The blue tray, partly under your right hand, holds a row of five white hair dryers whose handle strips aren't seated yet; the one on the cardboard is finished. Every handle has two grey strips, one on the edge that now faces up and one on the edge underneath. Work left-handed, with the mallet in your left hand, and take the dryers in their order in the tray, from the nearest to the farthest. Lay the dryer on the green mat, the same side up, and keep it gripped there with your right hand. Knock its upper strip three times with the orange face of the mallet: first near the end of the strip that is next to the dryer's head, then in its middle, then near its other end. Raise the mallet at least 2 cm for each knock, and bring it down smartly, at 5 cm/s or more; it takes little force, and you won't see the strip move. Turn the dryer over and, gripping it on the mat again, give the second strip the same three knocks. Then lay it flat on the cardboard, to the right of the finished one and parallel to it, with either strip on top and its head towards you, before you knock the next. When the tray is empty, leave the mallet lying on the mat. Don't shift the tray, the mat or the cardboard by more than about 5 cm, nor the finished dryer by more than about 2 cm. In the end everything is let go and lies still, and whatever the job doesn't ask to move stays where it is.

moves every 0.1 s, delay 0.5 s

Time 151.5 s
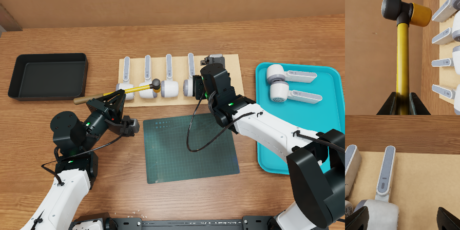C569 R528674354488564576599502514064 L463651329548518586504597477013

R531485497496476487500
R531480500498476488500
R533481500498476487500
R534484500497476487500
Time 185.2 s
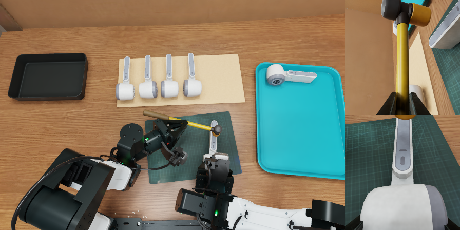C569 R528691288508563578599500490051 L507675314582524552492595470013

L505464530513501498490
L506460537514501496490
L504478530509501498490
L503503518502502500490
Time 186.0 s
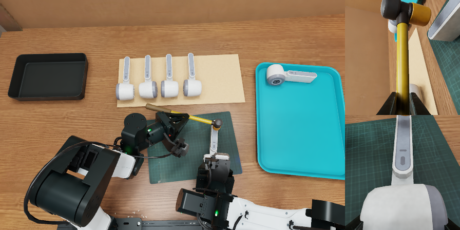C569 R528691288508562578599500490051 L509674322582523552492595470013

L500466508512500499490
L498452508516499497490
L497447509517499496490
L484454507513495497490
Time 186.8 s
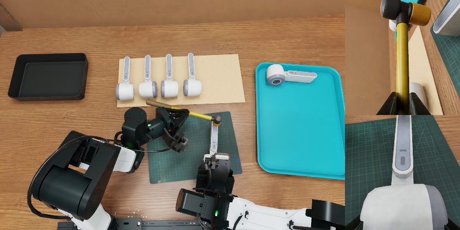C569 R528691288508562578599500490051 L509672324583521551493596472013

R495490501501500506490 L459478504503488501490
R492485502502500508490 L459476504504488501490
R491482503503500509490 L463477503504489501490
R491479505504500509490 L468480502504490501490
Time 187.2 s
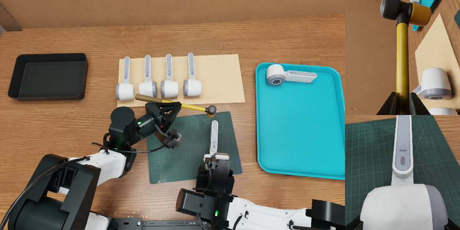C569 R528691288508562578599500490051 L500663325578518560496597476013

R493479506506501508490 L474483501504492501490
R496480507507501505490 L480486502504494501490
R497480508508502505490 L483488501503495501490
R496478508508502505490 L485489501503496501490
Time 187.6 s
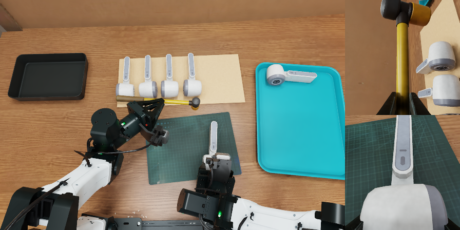C569 R527690287503565576599506491051 L487658326569520570499596474013

R496477509508502506490 L486488501503496501490
R496478509508502506490 L487489501503497501490
R497478508508502505490 L488489501504497502490
R498479508508503504490 L488488502504497502490
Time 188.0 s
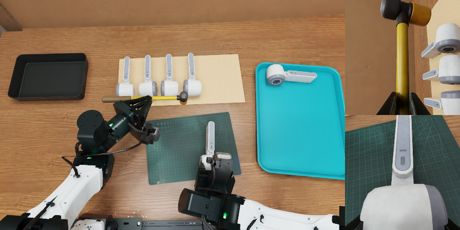C569 R526688286498566575599512491051 L480655326563520575501597474013

R498479508508503504490 L489488502504497502490
R498481508508503504490 L491488502504498501490
R499482508507503503490 L493488502505499501490
R499483508507503502490 L495489502504499501490
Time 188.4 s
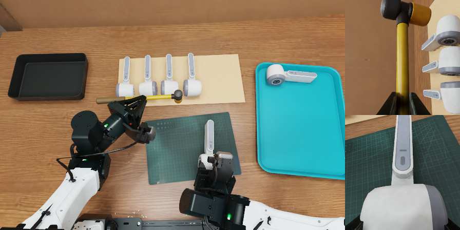C569 R524685287495564576598518492051 L477654326560520577502596473013

R499484508507503502490 L497489502504500501490
R499484508507503502490 L497489501504500501490
R500485508507503502490 L497489502505500501490
R500485508507503501490 L498490502504500501490
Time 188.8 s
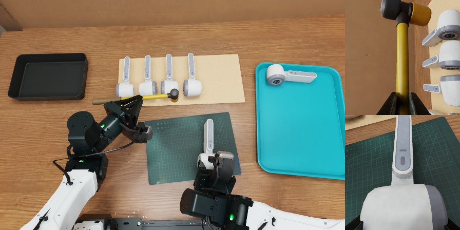C569 R524684287493564577598520492051 L474654326559521578502596473013

R500487507506502501490 L500493501503501501490
R499490505505502501490 L500493501503501501490
R498492504503501501490 L500494501
R497495502 L501495502
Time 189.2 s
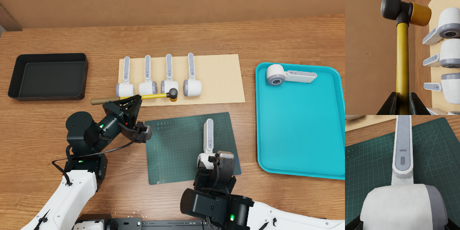C569 R524683287493563577597521492051 L474653326558520579502596474013

R498498501 L501495502
L501495502
L501496502
L501498501
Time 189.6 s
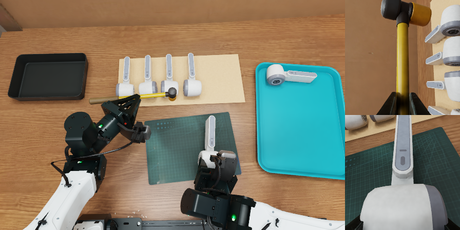C569 R524680288494559580597522491051 L473652326558520579501597475013

hold
hold
hold
R500494505500502503490
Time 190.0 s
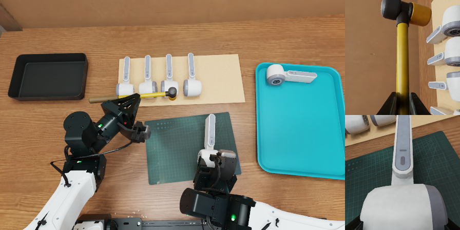C569 R524680289494559581597523491051 L474651326558519579501597476013

R500487511501505506490
R499483521501505506490
R497483526501504505490
R495491531499500500490
R492498532496496495490
R492505533494493490490
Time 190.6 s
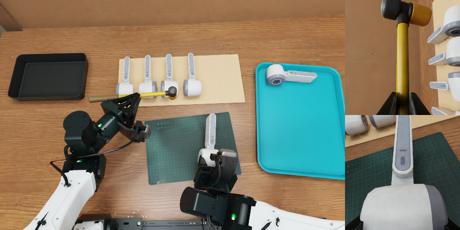C569 R525678291495558581596525488051 L474651326558519579501597476013

R491510533493490489490
R492510534494489489490
R493509534495488489490
R495509534496488490490
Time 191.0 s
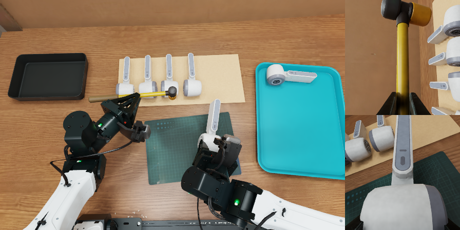C569 R524672302498555584593531482051 L474651326558519579501597476013

R496508534496488490490
R498508534496488490490
R498508534497488491490
R501507534498488492490
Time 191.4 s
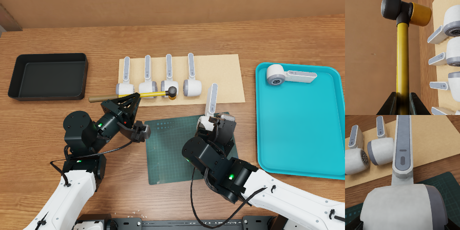C569 R524672315500557582596522484051 L474651326558519579501597476013

R503508533499488491490
R505507533499488491490
R506507533500488491490
R505509532499488492490
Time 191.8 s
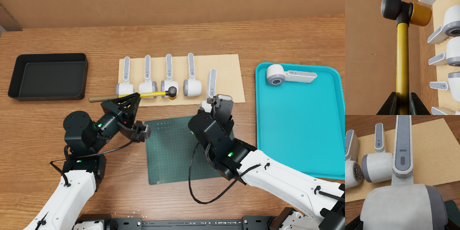C569 R526673329501557582599514489051 L474651326558519579501597476013

R504511531499488492490
R499520526496490493490
R496527522495491494490
R492523513495492497490
